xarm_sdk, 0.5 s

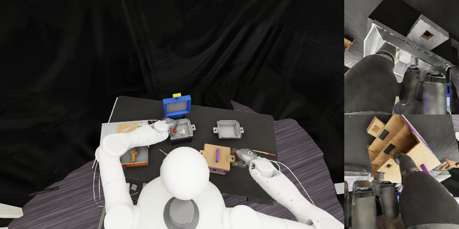R 325 -323 141, 4 27 -96, -99 15 0, 37, tips -44 -75 204, -42 -125 202, -23 -72 106, -6 -78 95, 15 -80 89. L 528 29 72, -3 -17 -98, 99 -15 0, 30, tips -45 79 199, -43 119 199, -18 76 104, 0 81 93, 21 83 87. Camera 10 32 1243, 48 1 -88, 2 -100 0
right.set_servo_cartesian([324.8, -322.7, 140.9, 179.9, 16.0, -98.5])
right.set_gripper_position(335)
right.move_thumb(-43.5, -75.1, 203.7)
right.move_index(-42.5, -125.2, 202.1)
right.move_middle(-23.3, -71.9, 106.0)
right.move_ring(-5.5, -77.5, 94.7)
right.move_little(15.2, -79.8, 88.6)
left.set_servo_cartesian([528.4, 28.7, 71.6, -179.8, 10.0, 81.6])
left.set_gripper_position(276)
left.move_thumb(-45.2, 78.8, 198.5)
left.move_index(-42.9, 119.3, 199.1)
left.move_middle(-18.2, 76.0, 103.9)
left.move_ring(-0.2, 81.3, 92.9)
left.move_little(20.6, 82.9, 86.7)

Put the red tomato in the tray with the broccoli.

right.set_servo_cartesian([324.8, -322.7, 140.9, 180.0, 16.1, -98.5])
right.set_gripper_position(0)
right.move_index(-42.4, -125.0, 202.1)
left.set_servo_cartesian([527.8, 28.8, 111.1, -180.0, 9.9, 81.7])
left.set_gripper_position(0)
left.move_thumb(-39.9, 89.9, 194.2)
left.move_index(-38.7, 106.8, 194.4)
